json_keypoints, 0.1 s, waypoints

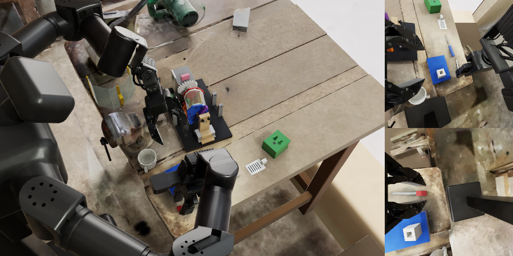R 314 -207 35, -23 3 -97, 14 99 0, 36. L 384 -37 137, 7 -46 -88, -95 23 -19, 73. Camera 103 -640 1211, 27 47 -84, 87 -49 0
{"right": {"points": [341.9, -210.9, 151.3, 310.0, -235.0, 34.7, 317.7, -179.4, 34.7]}, "left": {"points": [375.3, 18.8, 243.1, 339.5, -26.3, 128.0, 428.0, -47.1, 146.0]}}

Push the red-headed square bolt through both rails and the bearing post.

{"right": {"points": [338.7, -209.8, 137.9, 306.5, -234.0, 21.4, 314.3, -178.2, 21.3]}, "left": {"points": [374.1, 18.9, 242.8, 338.2, -26.4, 127.7, 427.5, -47.6, 146.3]}}
